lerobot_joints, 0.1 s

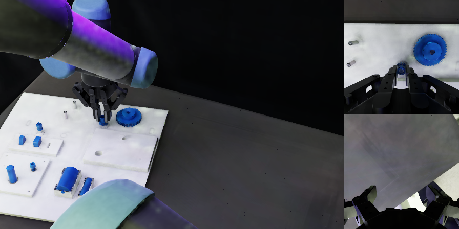R joints -204 -117 116 -89 -90 18, 328 -248 311, -1 1 -100, -67 -75 0, 85. L joints -183 -65 109 -134 -90 -12, 569 353 43, 0 0 -100, 16 -99 0, 14. Camera -317 -148 911, 71 26 -66, 34 -94 0
{"right_j1.pos": -203.7, "right_j2.pos": -116.6, "right_j3.pos": 115.9, "right_j4.pos": -88.5, "right_j5.pos": -89.9, "right_j6.pos": 17.9, "right_grip.pos": 100, "left_j1.pos": -182.9, "left_j2.pos": -65.0, "left_j3.pos": 108.8, "left_j4.pos": -133.6, "left_j5.pos": -90.0, "left_j6.pos": -12.4, "left_grip.pos": 16}

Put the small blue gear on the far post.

{"right_j1.pos": -203.7, "right_j2.pos": -116.6, "right_j3.pos": 115.9, "right_j4.pos": -88.5, "right_j5.pos": -89.9, "right_j6.pos": 17.9, "right_grip.pos": 100, "left_j1.pos": -180.6, "left_j2.pos": -66.4, "left_j3.pos": 105.3, "left_j4.pos": -128.8, "left_j5.pos": -90.0, "left_j6.pos": -10.0, "left_grip.pos": 0}
